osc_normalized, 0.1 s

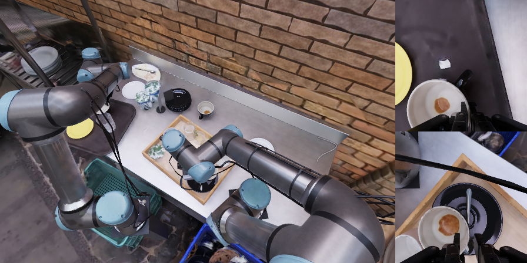R 156 -54 103, 3 -23 -97, 2 97 -23, 23. L 621 425 62, -14 12 -98, 78 -60 -19, 6. Camera -188 -47 1000, 51 -3 -86, -9 -100 -2

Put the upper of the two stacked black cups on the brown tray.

[0.000, 0.000, 0.000, 0.000, 0.000, 0.000, 0.49, 0.000, 0.000, 0.000, -0.002, 0.005, 0.000, 0.40]
